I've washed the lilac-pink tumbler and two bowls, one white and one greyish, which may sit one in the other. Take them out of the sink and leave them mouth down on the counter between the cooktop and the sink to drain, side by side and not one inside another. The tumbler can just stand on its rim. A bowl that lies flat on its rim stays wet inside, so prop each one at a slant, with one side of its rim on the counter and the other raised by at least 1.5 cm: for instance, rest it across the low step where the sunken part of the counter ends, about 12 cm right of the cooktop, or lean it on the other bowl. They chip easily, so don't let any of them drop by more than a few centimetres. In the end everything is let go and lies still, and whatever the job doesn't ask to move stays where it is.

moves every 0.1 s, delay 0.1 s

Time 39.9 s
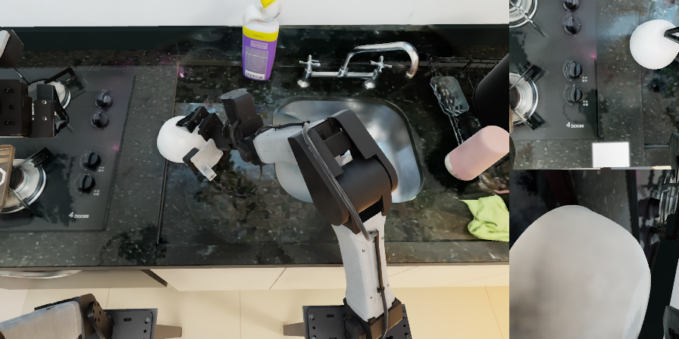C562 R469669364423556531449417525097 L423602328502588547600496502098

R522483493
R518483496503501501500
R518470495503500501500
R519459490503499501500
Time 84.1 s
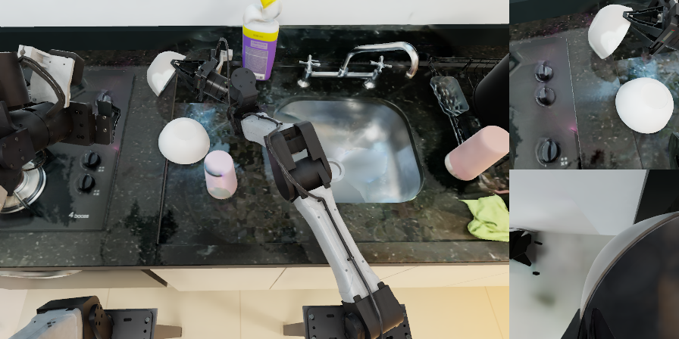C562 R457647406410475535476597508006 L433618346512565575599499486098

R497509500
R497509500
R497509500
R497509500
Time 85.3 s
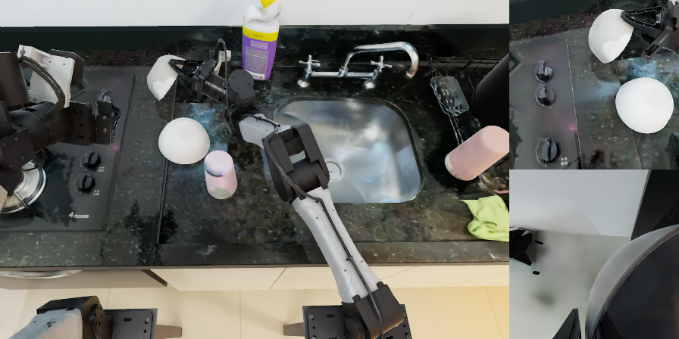C562 R456647405410474535476597509013 L433618346512565575599499486098

R509509496497500498500
R513504495
R514493495
R510485497
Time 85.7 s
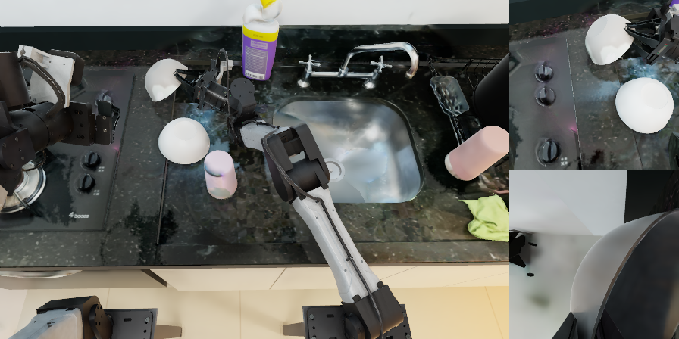C562 R457654404410477536478597507013 L433618346512565575599499486098

R508485499
R507485500
R507485500
R507483500499499497507
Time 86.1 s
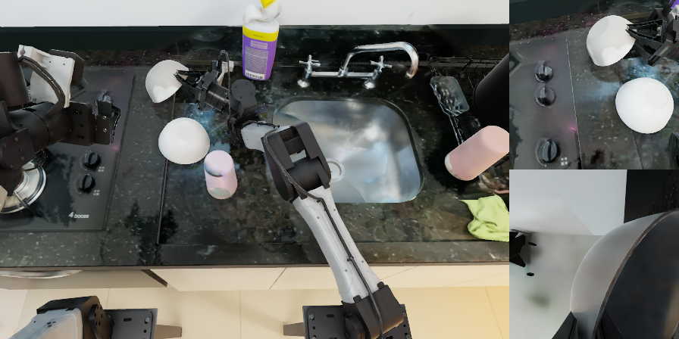C562 R458654403410477537478597506013 L433618346512565575599499486098

R506483501499499495507
R504478501501499495513
R500472499503498495509
R500473498503498492516
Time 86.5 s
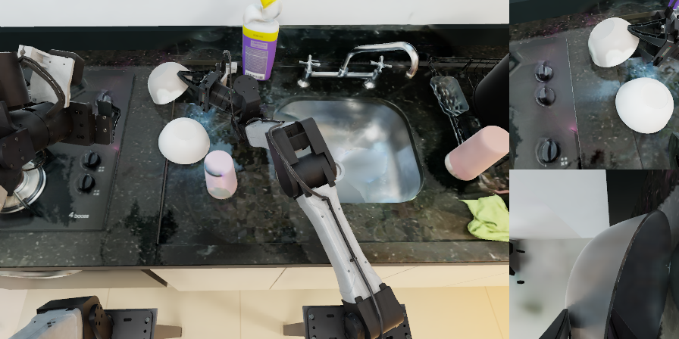C562 R460657403409487538485599498026 L433618346512565575599499486098

R501473498502498490512
R502473498503499489517
R503472499504499488512
R503475499504498487518
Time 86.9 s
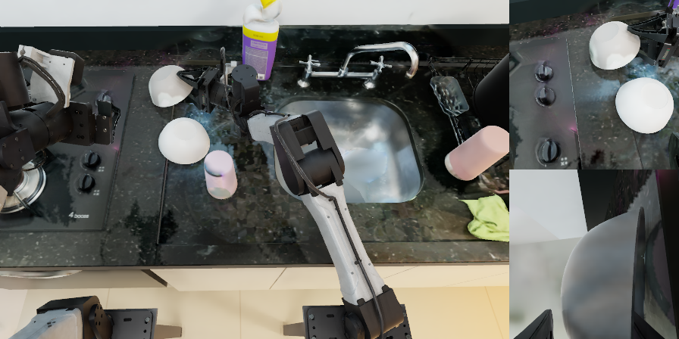C562 R461659402407503538499599489048 L433618346512565575599499486098

R504477500505498486513
R505479500505498486520
R505480501505498486514
R504479504506498487516
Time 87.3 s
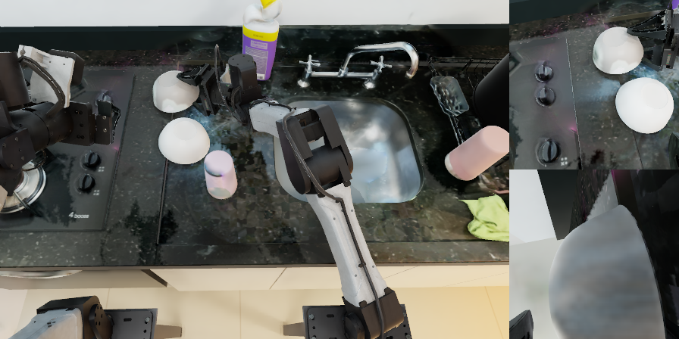C562 R462664400409525534519596479073 L433618346512565575599499486098

R502476508508499488510
R500470513510499490511
R499471514509499490507
R498477513508500490509
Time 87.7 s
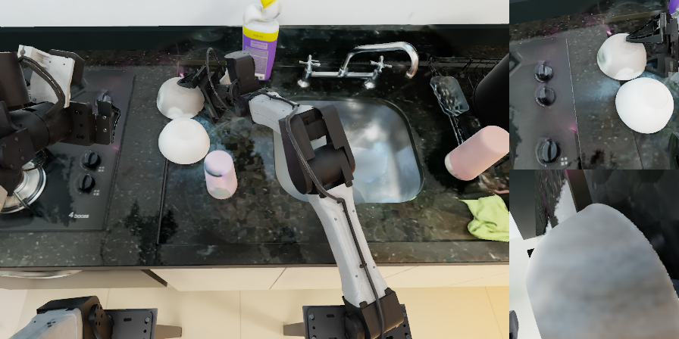C562 R464669398414541529535590474090 L433618346512565575599499486098

R498483512507500491506
R499487511507500492500
R500492509506500494500
R502496507505500495500
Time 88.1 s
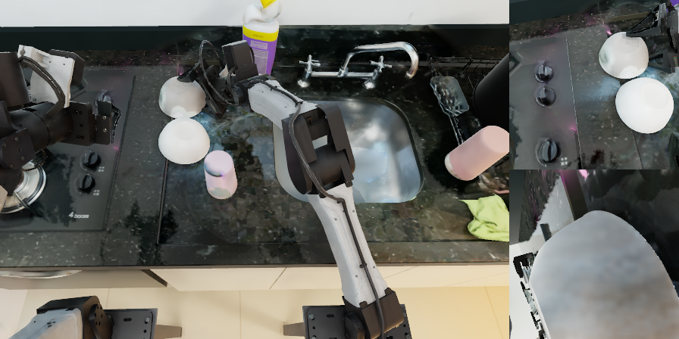C562 R466667400418550529544586474097 L433618346512565575599499486098

R504498505504499496500
R506494503504499498500
R507491502505499499500
R514489497504500500500
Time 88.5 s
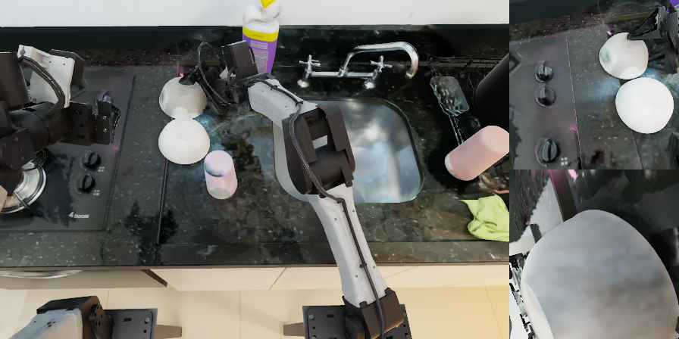C562 R467669399421554529548584476097 L433618346512565575599499486098

R520487494503500500500
R518487497
R519473497
R520460494503499501500
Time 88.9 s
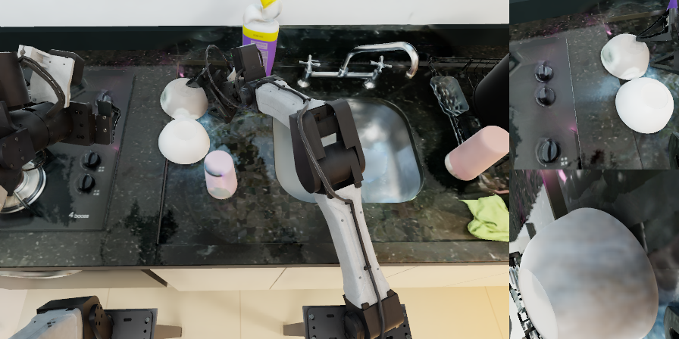C562 R473669397422555529549584475097 L433618346512565575599499486098

R514460496504499501500
R506463501506499503500
R499474501505498503500
R497485499503498502500
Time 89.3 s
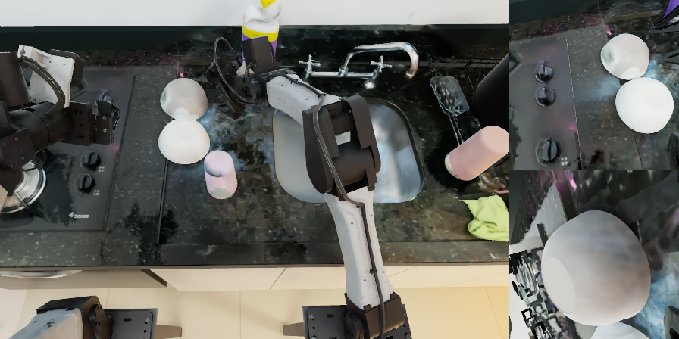C562 R478662396422555530549583475097 L433618346512565575599499486098

R497487499503498502500
R497487500503498502500
R497486500503498502500
R497486501503499501500
